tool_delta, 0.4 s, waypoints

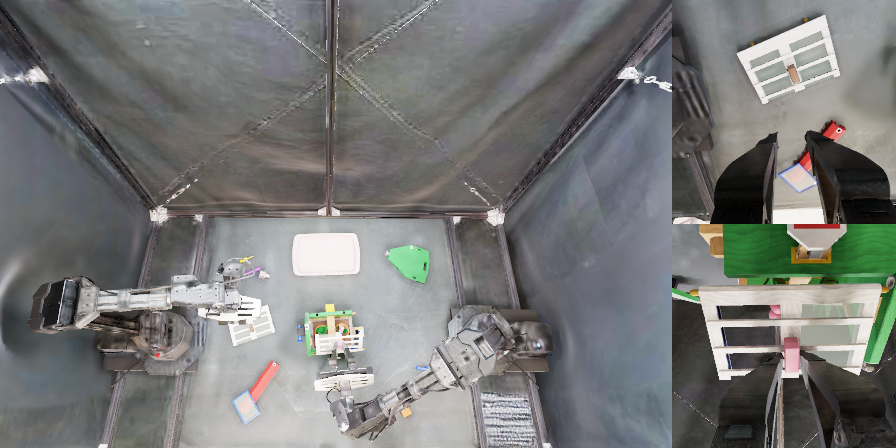R 38 1104 168, -9 45 89, -100 0 -9, 10. L -238 1077 232, 0 100 0, 100 0 0, 21. Camera 1243, 2 90 44, 100 -3 0

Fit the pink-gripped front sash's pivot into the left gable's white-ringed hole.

R503502512501498499490 L500500500500500500501
